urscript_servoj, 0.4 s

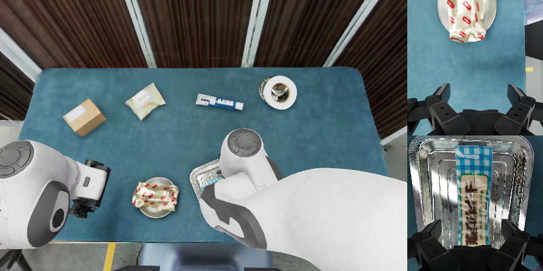R joints 10 6 12 -156 -2 161 44, 365 -97 51, -2 0 -100, -91 -42 2, 85. L joints -1 -28 11 -171 8 143 55, 304 292 141, 0 0 -100, -99 14 0, 85. Camera 195 -28 834, 38 2 -92, 2 -100 -2
servoj([0.1698, 0.0985, 0.2142, -2.7252, -0.0318, 2.8030, 0.7689]) # right
rq_move(0) # right
servoj([-0.0162, -0.4932, 0.1835, -2.9918, 0.1473, 2.5015, 0.9580]) # left
rq_move(1) # left

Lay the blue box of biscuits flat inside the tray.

servoj([0.1736, -0.1938, 0.2334, -2.7351, 0.0783, 2.5410, 0.6916]) # right
